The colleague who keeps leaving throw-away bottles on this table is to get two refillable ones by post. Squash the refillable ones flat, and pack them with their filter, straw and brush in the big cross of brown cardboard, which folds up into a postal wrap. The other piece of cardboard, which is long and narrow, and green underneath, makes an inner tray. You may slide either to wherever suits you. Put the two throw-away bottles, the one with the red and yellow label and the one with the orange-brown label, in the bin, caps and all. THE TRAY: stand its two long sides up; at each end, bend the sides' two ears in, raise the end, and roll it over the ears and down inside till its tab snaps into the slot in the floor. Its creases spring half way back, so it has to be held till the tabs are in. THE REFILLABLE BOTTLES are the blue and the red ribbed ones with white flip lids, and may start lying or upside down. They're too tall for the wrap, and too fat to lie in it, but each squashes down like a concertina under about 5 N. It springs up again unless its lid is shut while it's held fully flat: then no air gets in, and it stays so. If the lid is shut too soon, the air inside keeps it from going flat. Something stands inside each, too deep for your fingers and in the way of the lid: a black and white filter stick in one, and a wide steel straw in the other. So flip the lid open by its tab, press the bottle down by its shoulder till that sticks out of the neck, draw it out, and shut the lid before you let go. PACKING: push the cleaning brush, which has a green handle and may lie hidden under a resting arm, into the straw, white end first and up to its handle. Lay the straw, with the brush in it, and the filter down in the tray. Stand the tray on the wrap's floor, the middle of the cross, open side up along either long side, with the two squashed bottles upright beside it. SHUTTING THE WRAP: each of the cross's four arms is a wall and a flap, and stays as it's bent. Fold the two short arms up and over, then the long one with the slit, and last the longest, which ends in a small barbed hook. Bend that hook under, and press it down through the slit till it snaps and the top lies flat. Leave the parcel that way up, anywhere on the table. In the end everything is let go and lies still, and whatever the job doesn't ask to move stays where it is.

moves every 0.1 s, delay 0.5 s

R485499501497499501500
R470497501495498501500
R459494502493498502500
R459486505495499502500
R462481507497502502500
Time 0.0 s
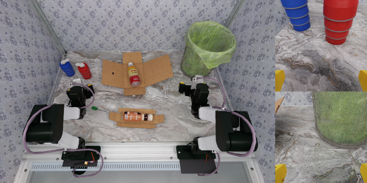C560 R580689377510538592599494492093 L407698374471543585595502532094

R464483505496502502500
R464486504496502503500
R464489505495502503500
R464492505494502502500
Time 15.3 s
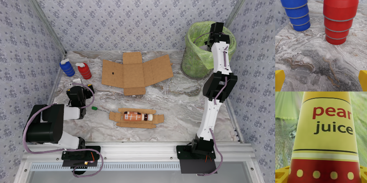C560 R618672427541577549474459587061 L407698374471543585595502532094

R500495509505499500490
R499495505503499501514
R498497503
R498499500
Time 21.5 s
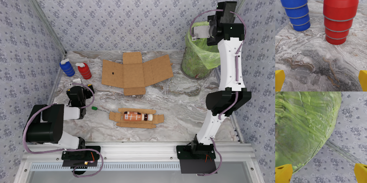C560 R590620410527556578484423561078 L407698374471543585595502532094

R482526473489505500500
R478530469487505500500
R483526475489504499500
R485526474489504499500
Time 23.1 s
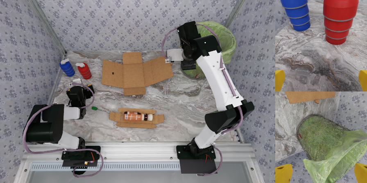C560 R557637380521578559489442581078 L407698374471543585595502532094

R487527474489504494500
R481531472488503494500
R486530476489502493500
R485533479488503493500
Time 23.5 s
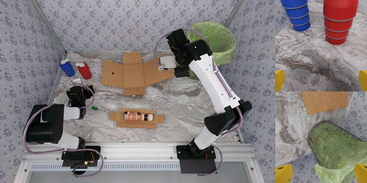C560 R549643373521582553488449585078 L407698374471543585595502532094

R483536481487503494500
R475540480486503494500
R480538484486502493500
R479540484486502494500
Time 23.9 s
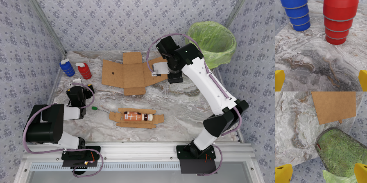C560 R541647366519585549488452587078 L407698374471543585595502532094

R477539483486503495500
R470540480485502497500
R476535483486501496500
R477533484487502497500
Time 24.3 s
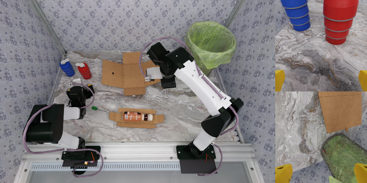C560 R533652362519587546489456589078 L407698374471543585595502532094

R476532483488503497500
R469535480487503497500
R476533482487502496500
R478535481487502496500
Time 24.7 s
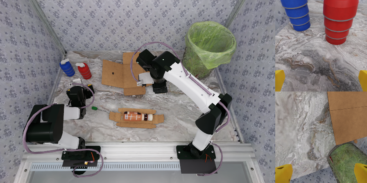C560 R524659358518591539490463592078 L407698374471543585595502532094

R479535480487503496500
R473537478487503496500
R478534480488502495500
R479535478487503495500
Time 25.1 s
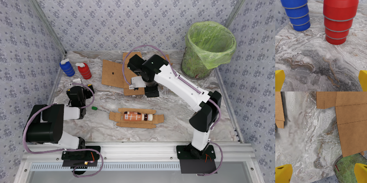C560 R514664355514593533492468594078 L407698374471543585595502532094

R479536478487504495500
R474538476486504495500
R482536477487502494500
R484537474487502493500
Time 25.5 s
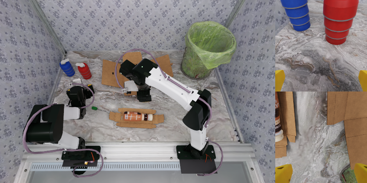C560 R505670351512595528494473596078 L407698374471543585595502532094

R484537473487503493500
R480540472487503493500
R485538475487503492500
R490536476488503492500
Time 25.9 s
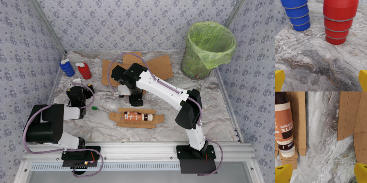C560 R496676346509597521497479598078 L407698374471543585595502532094

R494532479489503492500
R496530479490503492500
R496530480490502492500
R498529481491501491500
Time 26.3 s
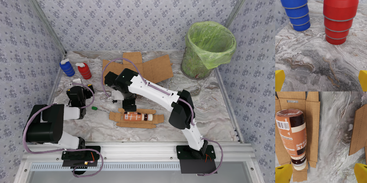C560 R488682341508599515499485599078 L407698374471543585595502532094

R500527484491501491500
R501526485492501491500
R503526485492501491500
R504526485492500491500
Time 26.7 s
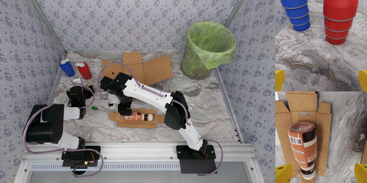C560 R484686337507599510502490599078 L407698374471543585595502532094

R504527485492500491500
R504526487492500491500
R506525489493500491500
R507523490494500491500
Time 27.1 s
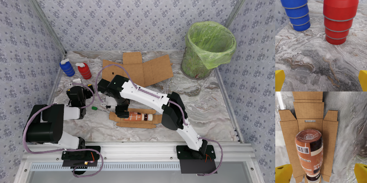C560 R481688335506599508503492600078 L407698374471543585595502532094

R507522491494500491500
R508522491494499491500
R507522491494499491500
R508519491495499491500
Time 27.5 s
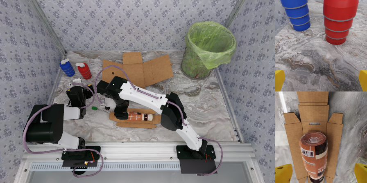C560 R480689333506600506504494600078 L407698374471543585595502532094

R508513493496499493500
R506504495497500496500
R505498498
R503498500
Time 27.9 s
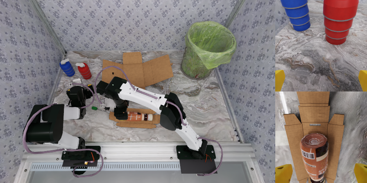C560 R480691333508600504504495600078 L407698374471543585595502532094

R501498501
R500499502
hold
hold
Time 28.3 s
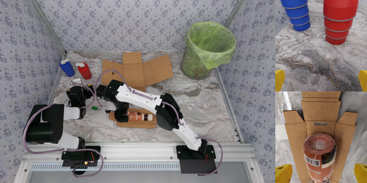C560 R481695331514599501503499600078 L407698374471543585595502532094

hold
R504512499501499499500
R507521497
R507522497
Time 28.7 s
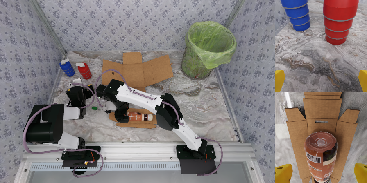C560 R482694331514599500503499600078 L407698374471543585595502532094

R502516502502499503500
R494508506504499507500
R494508506504499507500
R495505505504498506500
R495501505504498506500
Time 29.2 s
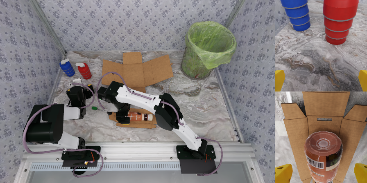C560 R486701329521598497503502600078 L407698374471543585595502532094

R495499504504499506500
R496500504504499506500
R497500504504499506500
R497499504504498506500
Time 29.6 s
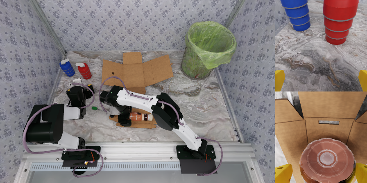C560 R486707329521598497503502600078 L407698374471543585595502532094

R496496505504498506500
R495492505504499506500
R495491505504499506500
R495491505504499506485
